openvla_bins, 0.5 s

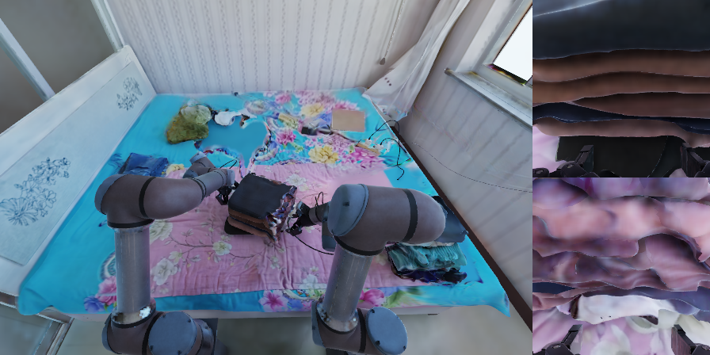R 120 230 1098, -54 36 76, 43 -66 61, 88. L -159 126 1182, 57 72 38, -42 66 -62, 88. Camera 985, -2 -69 -72

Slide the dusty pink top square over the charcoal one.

123 125 128 128 128 128 255 133 128 125 128 128 128 255
